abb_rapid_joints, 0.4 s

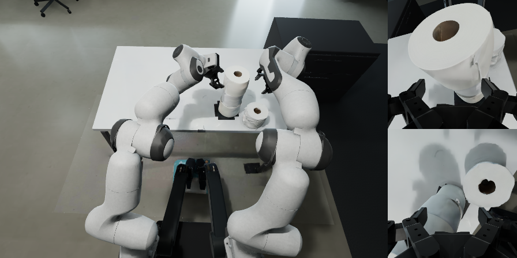R joints -13 27 2 -78 17 111 4, 722 -336 256, 17 25 -95, -89 -38 -26, 78. L joints -12 37 -12 -73 -40 133 52, 749 -132 268, 23 -69 -69, -96 -3 -29, 85. Camera -109 13 1096, 54 0 -84, 3 -100 2
T_ROB_R: MoveAbsJ [-13.4,26.5,2.3,-78.2,16.7,111.0,3.9], vmax, fine, tool0;
T_ROB_R: g_MoveTo 77.9;
T_ROB_L: MoveAbsJ [-11.9,36.6,-11.8,-72.7,-40.0,132.8,51.8], vmax, fine, tool0;
T_ROB_L: g_MoveTo 84.9;

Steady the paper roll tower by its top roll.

T_ROB_R: MoveAbsJ [-13.5,20.4,2.5,-89.6,8.2,118.5,-14.9], vmax, fine, tool0;
T_ROB_R: g_MoveTo 71.9;
T_ROB_L: MoveAbsJ [-7.1,39.6,-17.1,-71.1,-47.1,131.3,61.4], vmax, fine, tool0;
